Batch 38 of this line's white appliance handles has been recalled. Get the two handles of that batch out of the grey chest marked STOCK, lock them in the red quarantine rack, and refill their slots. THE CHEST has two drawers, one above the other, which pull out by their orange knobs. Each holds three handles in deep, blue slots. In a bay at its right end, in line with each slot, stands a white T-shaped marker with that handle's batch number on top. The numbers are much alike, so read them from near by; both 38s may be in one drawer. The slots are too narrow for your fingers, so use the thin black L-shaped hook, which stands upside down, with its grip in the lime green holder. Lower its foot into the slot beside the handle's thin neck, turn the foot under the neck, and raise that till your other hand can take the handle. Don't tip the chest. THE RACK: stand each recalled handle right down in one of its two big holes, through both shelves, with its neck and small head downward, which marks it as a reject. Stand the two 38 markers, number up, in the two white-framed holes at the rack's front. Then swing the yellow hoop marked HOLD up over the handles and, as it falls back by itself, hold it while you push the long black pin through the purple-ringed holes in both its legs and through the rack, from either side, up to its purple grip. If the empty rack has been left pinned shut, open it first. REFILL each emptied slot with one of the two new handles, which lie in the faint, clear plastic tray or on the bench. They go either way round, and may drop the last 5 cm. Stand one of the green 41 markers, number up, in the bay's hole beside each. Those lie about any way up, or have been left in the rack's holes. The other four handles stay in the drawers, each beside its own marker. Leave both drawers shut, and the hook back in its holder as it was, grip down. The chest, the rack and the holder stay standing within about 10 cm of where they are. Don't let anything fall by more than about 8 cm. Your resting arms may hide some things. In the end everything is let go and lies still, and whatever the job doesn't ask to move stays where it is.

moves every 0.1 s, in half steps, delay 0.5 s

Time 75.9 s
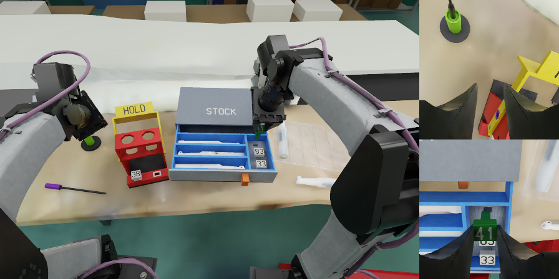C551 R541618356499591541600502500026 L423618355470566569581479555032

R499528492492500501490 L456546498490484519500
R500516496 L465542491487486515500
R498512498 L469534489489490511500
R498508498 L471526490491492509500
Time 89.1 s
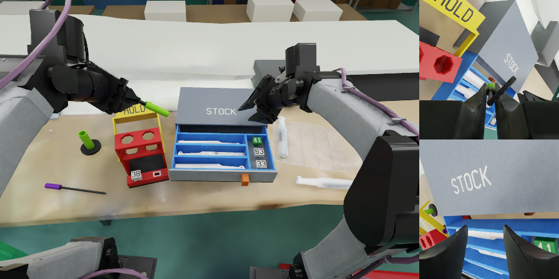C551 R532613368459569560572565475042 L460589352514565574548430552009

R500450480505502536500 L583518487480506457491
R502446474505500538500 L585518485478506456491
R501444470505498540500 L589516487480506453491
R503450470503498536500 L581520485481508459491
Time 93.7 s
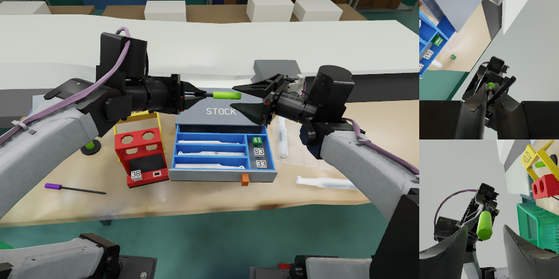C551 R518583351417508555498598482042 L500584351557548567502418557009

R500500502496502500500
hold
hold
hold
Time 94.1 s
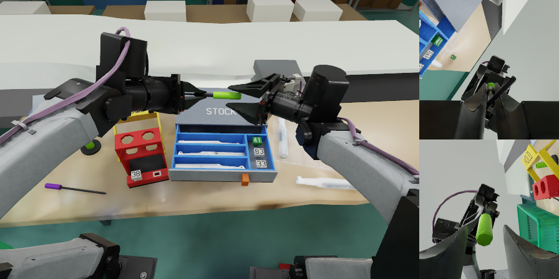C551 R516583351417508555497598482042 L500584351557548567502418557009

hold
R502498502500500500460
R500498502500500500460
R500496500500500500478
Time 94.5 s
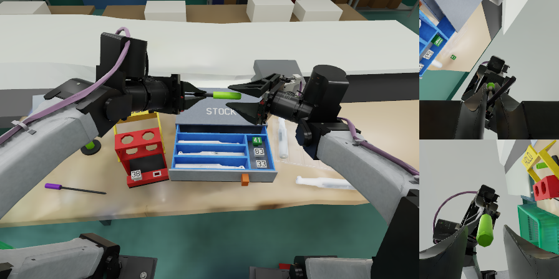C551 R516583352417508556497598482042 L500584351557548567502418557009

R500496502500500500484
R500496502502500500484
R500496502502500500484
R500496502 L500500500500500500527
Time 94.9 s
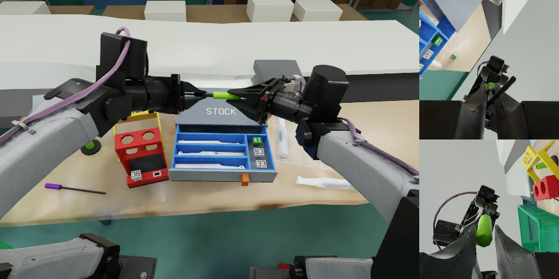C551 R516583352418508556497598481016 L500584351557548567502418557009

R500496502 L500500500500500500527
L500500500500500500521
hold
R500496502
hold
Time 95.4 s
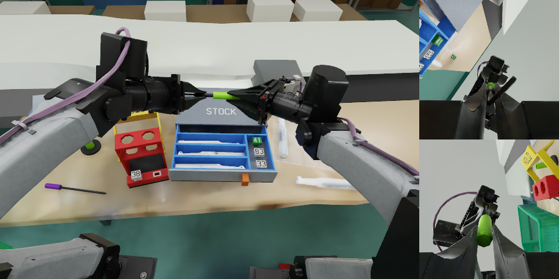C551 R516583352418509556497598481017 L500584351557548567502418557012

hold
R499498508507500491490 L501474484504500500500
R495498514515500483490 L501448468508500497500
R495500516517500483490 L501438466510500495500
R494508521522498474490 L494418452516500499500
R492518527521498466490 L487418439514500505500
R494516523520498472490 L488434455514500505500
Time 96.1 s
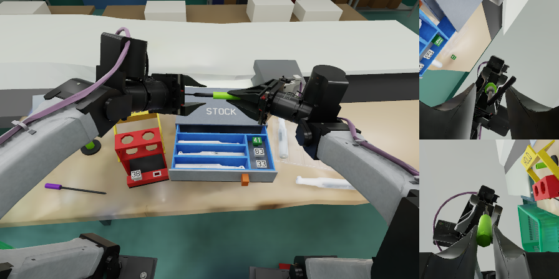C551 R516583352418509556498598481017 L499584351557549566502419558035

R494512521528498470490 L475456492517502517500
R494516521527496466490 L461490517515506533500
R494518523529494459490 L454504522516512545500
R496518524532492455490 L448502520522516548500
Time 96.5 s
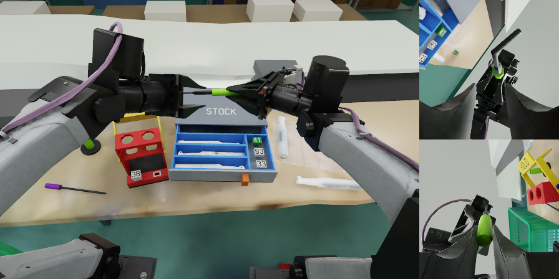C551 R515582353418513556507599488017 L499580344557550565504419559035

R498516522534490453490 L447494514526518550500
R498516520536488453490 L445492513526520550500
R500518518536486453490 L443496515524518552500
R501520516534484453490 L439502519524518552500
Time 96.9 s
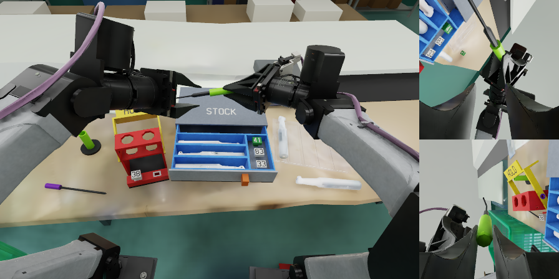C551 R514582356420519556522597498017 L495577341553554565512419557035

R503520514532482453490 L444504521522516550500
R505520512532480453490 L447504518520516547500
R507518509532478455490 L463498515515510533500
R507518507532478455490 L475490510512506521500
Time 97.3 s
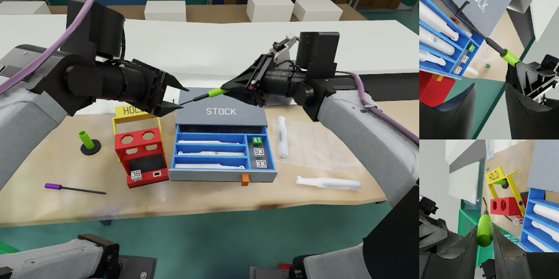C551 R513583358423530556545588515017 L486580343544563565538422550035

R506516505530476455490 L483486507511504513500
R508516503528474455490 L487484507509502509500
R510514503529472457490 L487484507508500505500
R510516501527470458490 L489482507508498505500
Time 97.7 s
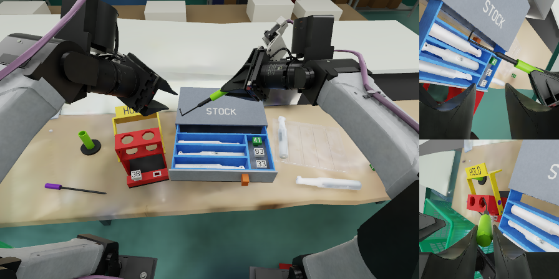C551 R513584358425539553560575529017 L480583345536567565556428542035

R510514499525470460490 L492486505506498503500
R510514497525468460490 L494490502
R512512497525466460490 L498494500
R512512495525464460490
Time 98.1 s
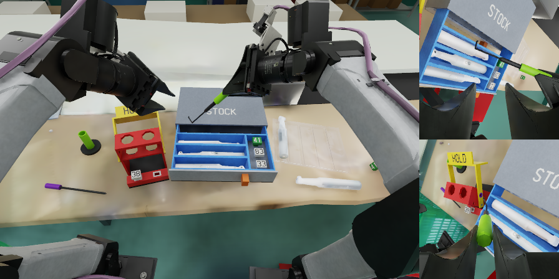C551 R515585357429550550570553547017 L479583346534567566561431539035

R512510495523464462490
R513510493523462464490
R513508493521462464490
R513508493519460464490
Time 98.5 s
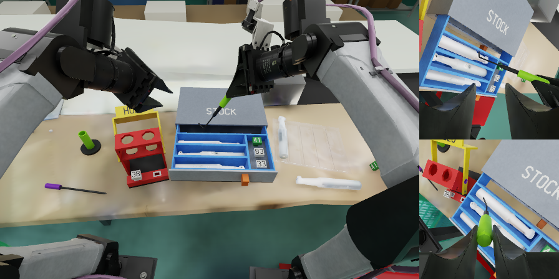C551 R516585355432558546571535561017 L478582346533566568562431538035

R511508491519458466490
R511508491519458466490
R509522493516462473490
R506534498512470479490
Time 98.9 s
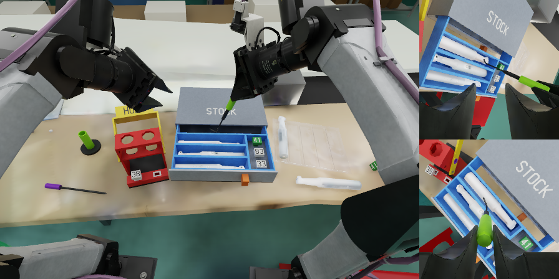C551 R518584352437566540564515576017 L478581346532566568562431538035

R506544496507476483490
R503542492499484488490
R501534492499490492490
R499528492498494496490
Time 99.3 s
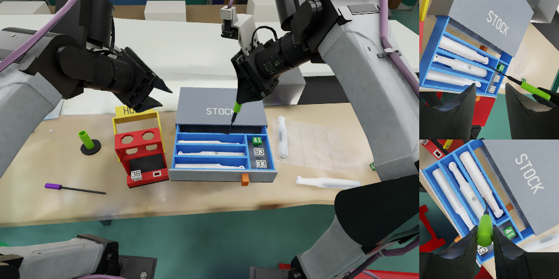C551 R521583348442573535546495589017 L478581346532566568562431538035

R497532490496496498490
R499530488
R499530486
R499524486
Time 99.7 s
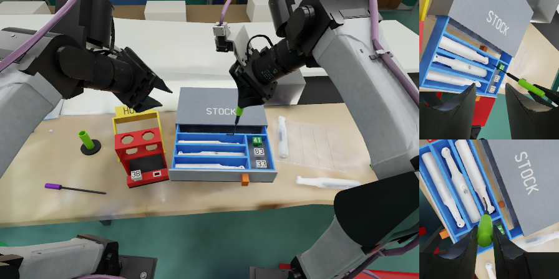C551 R522587349444576532538489592017 L478581346532566568562431538035

R497518486
R497514488
R497514488
R497514488
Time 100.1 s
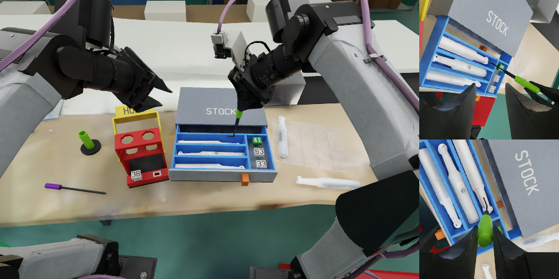C551 R522591349445577532537488592017 L478581346532566568562431538035

R497514488
R497508490
R497504492
R498502494
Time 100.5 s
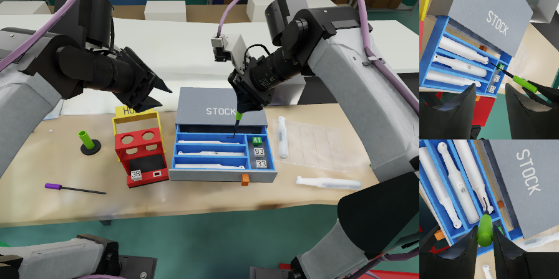C551 R522592349445577532537488592017 L478581346532566568562431538035

R498500496
R496500498
hold
hold
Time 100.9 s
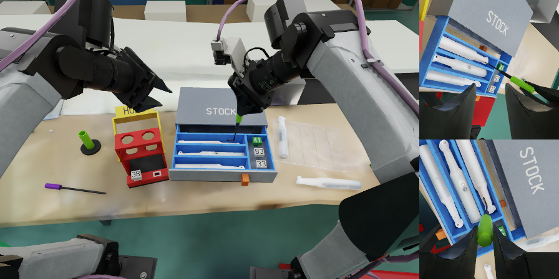C551 R522593348445578531536489592017 L478581346532566568562431538035

hold
hold
hold
R498506500496500500490
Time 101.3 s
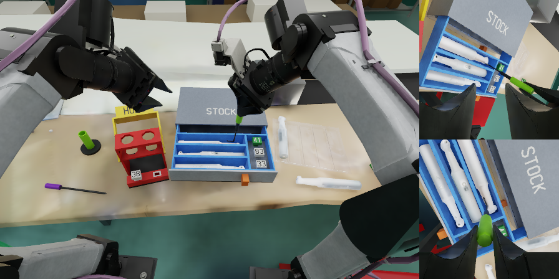C551 R522593348445577531536489593017 L478581346532566568562431538035

R496512500
R494518502492500501490
R494522502490500501490
R495526506490500499490
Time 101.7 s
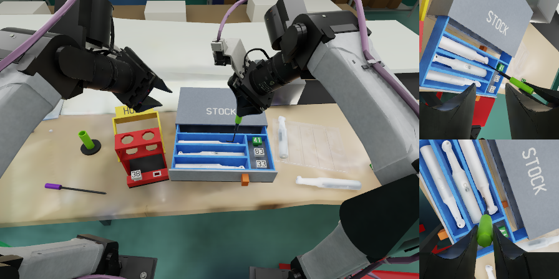C551 R522593347444577530536490593017 L478581346532566568562431538035

R495532510488500499490
R495538512486502497490
R497540512486502497490
R497538512488502497490
R497538512488502497490
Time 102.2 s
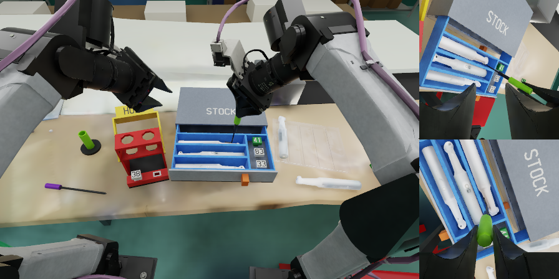C551 R521594347443577529535491593017 L478581346532566568562431538035

R497540514486502497490
R497542514486502497490
R499534512490502497490
R499530510490502497490
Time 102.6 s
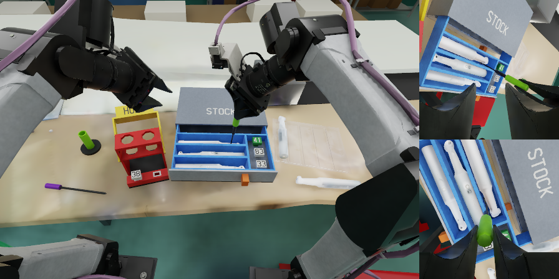C551 R520597348444578527535494593017 L478581346532566568562431538035

R499530510490502497490
R499530510490502497490
R499532512490502497490
R499532512490502497490
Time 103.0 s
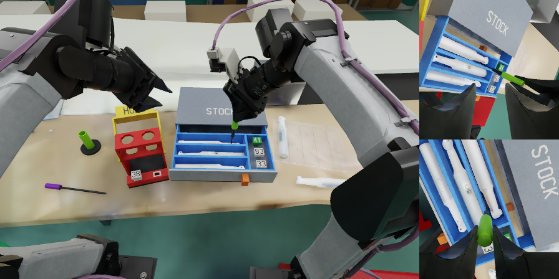C551 R520600349444580524535497594017 L478581346532566568562431538035

R499530510490502497490
R499524510492502499490
R499518508494502499490
R499516508494502499490
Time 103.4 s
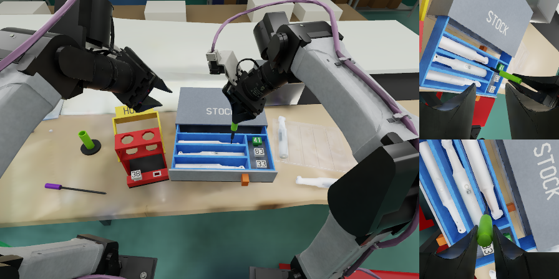C551 R520602350445580522535499594017 L478581346532566568562431538035

R499516508494502499490
R499516508494502499490
R500512506
R500504504
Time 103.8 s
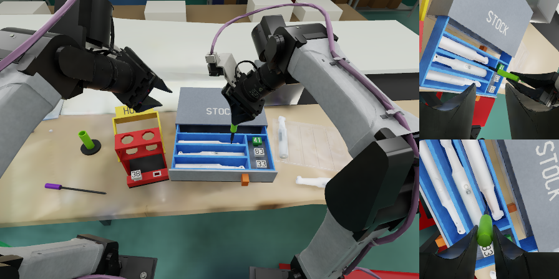C551 R520604350445581520535500594017 L478581346532566568562431538035

R500504504
R500504504
R500504502
R500504502
R502504502
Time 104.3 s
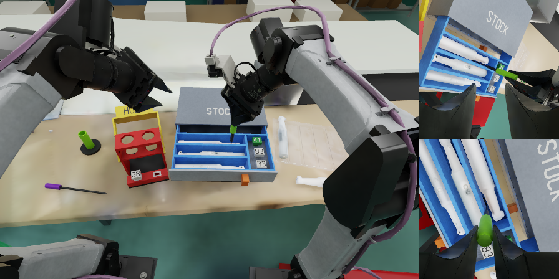C551 R520605351445582519535501594017 L478581346532566568562431538035

R502504500
R502504500
R502504500
R502504500
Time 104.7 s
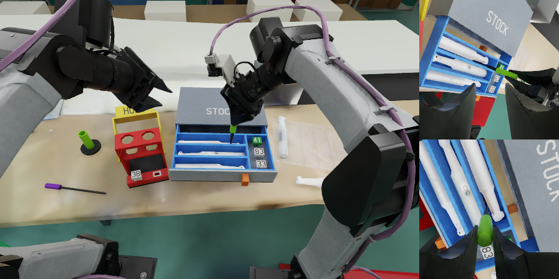C551 R519605351445582519536502593017 L478581346532566568562431538035

R502504500
R502504500
hold
R502498498502512500490 L502510500500512506517
R504490496506524501490 L506520500499522512517
R506494496506538500490 L510530499501536518510
R509496491504546498490 L512540499500544522500
R511496491502552498490 L512546499500550522500
R513498491500556498490 L510548499502552522500
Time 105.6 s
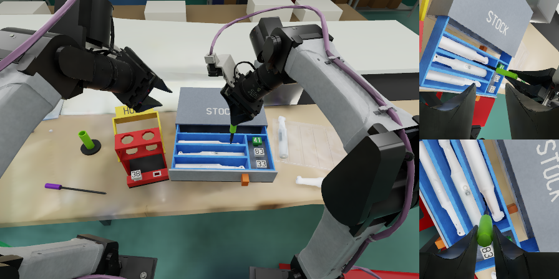C551 R519605351445582519536502593017 L478581346532566568562431537039

R513498491498558498490 L508546497504554522500
R515498493498560498490 L508546495506556522500
R515498493496562498490 L508548497508558519500
R517498493496562498490 L508548497507558517500
